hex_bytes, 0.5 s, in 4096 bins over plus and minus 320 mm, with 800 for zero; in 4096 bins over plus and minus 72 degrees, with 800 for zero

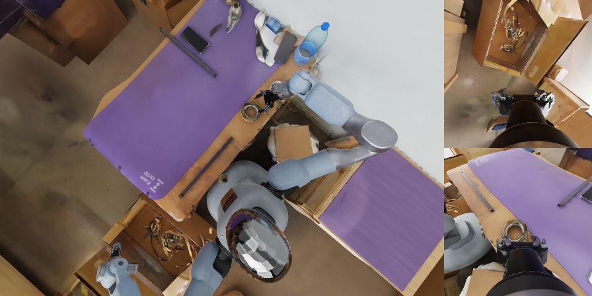R 197 1038 326, -49 87 -7, -16 -1 99, 76. L -561 998 -474, -54 82 -19, -17 -33 -93, 103. Camera 1739, 0 100 8, 100 0 0

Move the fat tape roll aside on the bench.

8138928F57E98047FA8F1800800800800800800000
